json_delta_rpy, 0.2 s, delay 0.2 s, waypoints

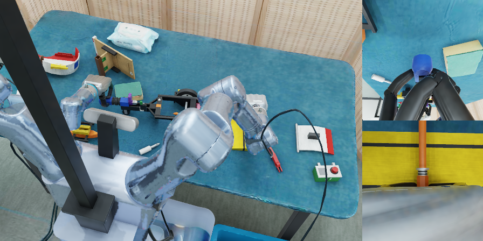R 457 -291 25, -6 33 -94, 98 21 1, 15, tips -5 100 108, -24 112 138, -25 80 84, -39 82 69, -57 80 62. L 368 181 67, 9 -49 -87, 98 17 0, 23, tips 25 94 113, 55 113 138, 46 80 85, 53 84 62, 67 80 48. Camera -353 -277 1058, 57 15 -80, 27 -96 1

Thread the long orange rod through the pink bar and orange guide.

{"right": {"position": {"x": -2.1, "y": 10.4, "z": -0.3}, "rotation": {"roll": 0.2, "pitch": 0.4, "yaw": -0.4}, "grip": 0.00, "thumb": {"thumb_x": 0.0, "thumb_y": -0.1, "thumb_z": 0.3}, "index": {"index_x": 0.0, "index_y": -0.3, "index_z": -0.1}}, "left": {"position": {"x": 0.1, "y": -1.1, "z": 0.5}, "rotation": {"roll": 0.1, "pitch": -0.5, "yaw": -0.3}, "grip": 0.00, "thumb": {"thumb_x": 0.0, "thumb_y": 0.0, "thumb_z": 0.1}, "index": {"index_x": 0.0, "index_y": -0.1, "index_z": -0.1}}}
